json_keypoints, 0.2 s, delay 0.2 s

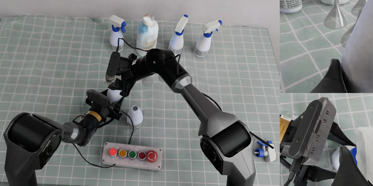R 382 73 172, 11 64 -76, 99 -17 1, 45. L 387 81 43, 83 -44 -34, -47 -88 0, 56. Camera -2 3 861, 44 -2 -90, 2 -100 3
{"right": {"points": [368.9, -3.0, 264.0, 350.6, 78.7, 172.1, 414.3, 67.8, 172.5]}, "left": {"points": [287.5, 134.2, 84.1, 369.3, 47.9, 42.6, 404.8, 114.9, 42.8]}}

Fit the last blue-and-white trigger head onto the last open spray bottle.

{"right": {"points": [353.3, -56.8, 293.9, 318.0, 35.4, 204.1, 428.5, -1.9, 198.3]}, "left": {"points": [286.8, 133.1, 92.8, 370.8, 51.1, 51.4, 401.9, 109.7, 51.5]}}
